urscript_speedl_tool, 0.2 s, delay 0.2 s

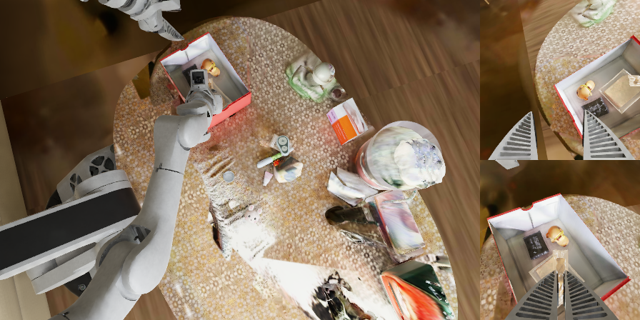R -89 978 384, 3 84 54, 100 -6 5, 8. L -177 876 560, 33 90 28, 10 26 -96, 75. Camera 1118, 1 99 17, 100 -1 0

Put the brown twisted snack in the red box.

speedl(in_tool([-0.038, -0.002, 0.096, -0.25, 0.13, 0.87]), a=5) # right
rq_move(243) # right
speedl(in_tool([0.000, 0.000, 0.000, 0.00, 0.00, 0.00]), a=5) # left
rq_move(93) # left
